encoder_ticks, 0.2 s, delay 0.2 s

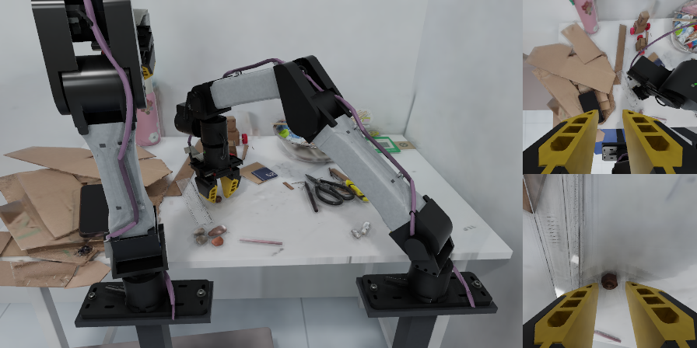R joints 48 145 126 -73 0 14, 316 129 18, -2 -2 -100, 57 -82 0, 34. L joints 12 78 98 -83 6 12, 282 274 316, 48 0 -88, -2 -100 -1, 30. Camera -477 65 509, 88 -4 -48, -4 -100 0
2599,3693,3479,1220,2044,2202,34,2185,2938,3169,1109,2113,2183,30

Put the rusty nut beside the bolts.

2600,3688,3460,1252,2045,2208,34,2185,2938,3169,1109,2113,2183,30
